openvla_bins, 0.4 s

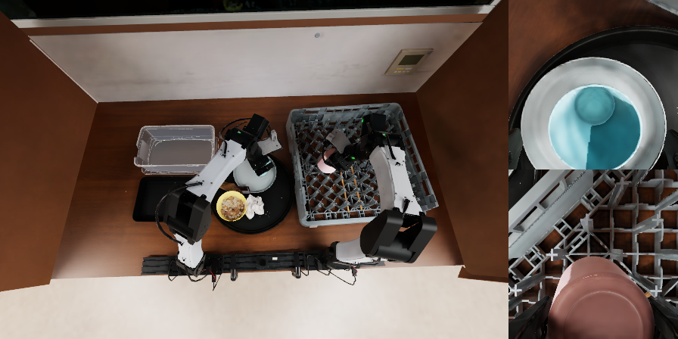R 289 -47 800, -29 6 95, 66 -71 25, 63. L 27 -39 836, 30 19 93, 47 82 -32, 95. Camera 895, -1 -36 -93

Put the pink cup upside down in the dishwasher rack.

128 140 156 128 128 128 60 131 134 148 128 128 129 255
